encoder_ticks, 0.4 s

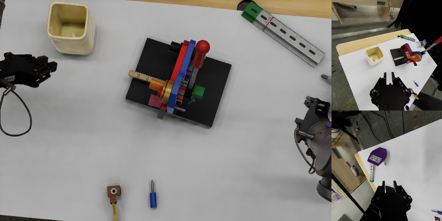R joints 73 68 -113 -119 -145 -51 3, 373 -256 108, 47 4 -88, -85 28 -44, 31. L joints -5 76 31 -111 -80 31 -8, 403 241 172, 45 -55 -70, -46 -82 35, 18. Camera 149 -7 1087, 20 2 -98, 10 -99 0
2875,2817,757,695,400,1472,2087,31,1994,2915,2404,790,1136,2401,1952,18

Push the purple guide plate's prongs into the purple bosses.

2843,2675,713,750,556,1292,2342,31,1994,2915,2404,790,1136,2401,1952,19
